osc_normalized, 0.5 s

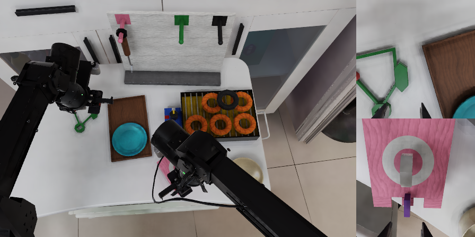R 272 -20 92, 0 0 -100, 57 -82 0, 27. L 472 256 74, 21 -5 -98, -11 -99 3, 32. Camera 158 12 761, 38 0 -93, 1 -100 0

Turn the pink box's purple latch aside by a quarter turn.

[0.002, 0.003, -0.006, -0.003, 0.003, 0.001, 0.40, 0.003, 0.003, -0.002, 0.007, 0.000, 0.002, 0.29]
